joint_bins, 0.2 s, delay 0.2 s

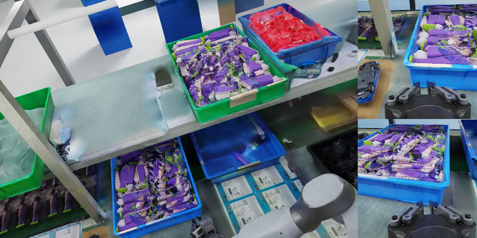R joints -157 -79 88 96 113 17 52, 572 103 56, 78 27 -56, 32 -95 0, 13. L joints 143 27 -65 -109 -108 -24 -46, 551 380 52, 81 18 -56, 22 -98 -1, 14. Camera 1 7 1096, 75 6 -66, -12 -97 -22

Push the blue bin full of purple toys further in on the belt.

128 128 129 125 128 128 126 41 127 128 128 129 128 129 130 41
